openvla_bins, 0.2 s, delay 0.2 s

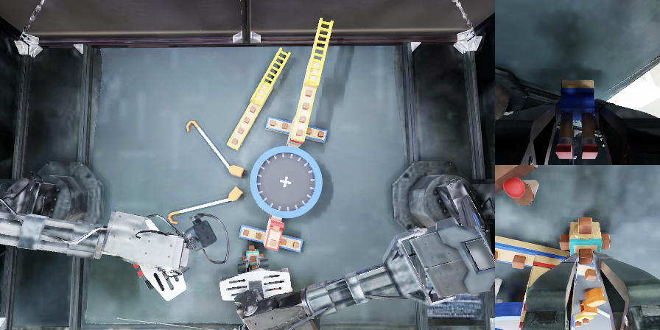R 14 232 785, -2 -16 99, -99 13 0, 12. L -210 208 683, -40 32 86, 49 86 -9, 30. Camera 853, -1 -11 -99

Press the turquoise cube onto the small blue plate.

137 128 101 129 130 128 0 128 129 128 127 129 128 0
